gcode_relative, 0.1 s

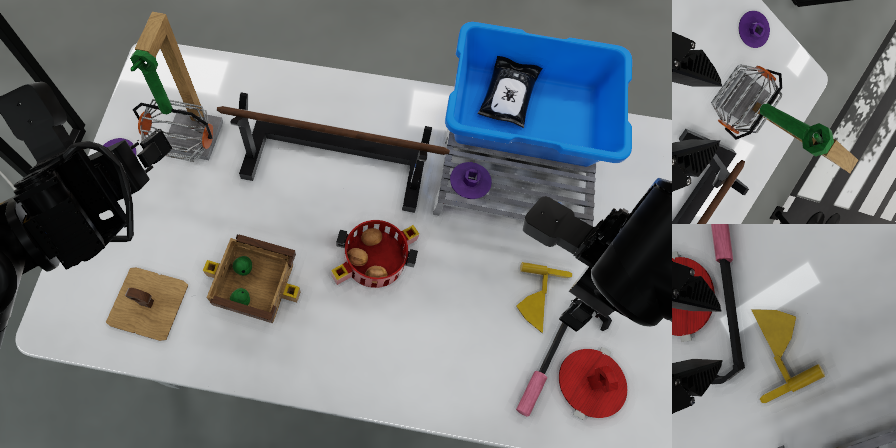R 410 -297 95, -2 -10 -100, 87 -49 3, 44. L 487 363 241, 74 12 -66, 41 -86 30, 46. Camera 142 22 896, 39 7 -92, 18 -98 0

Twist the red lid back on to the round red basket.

T1 G91 G1 X-11.8 Y-8.2 Z-0.3 A0.8 B-0.1 C-3.9 S43.6
T2 G91 G1 X-5.5 Y-4.7 Z-4.5 A-2.5 B1.1 C3.1 S45.9
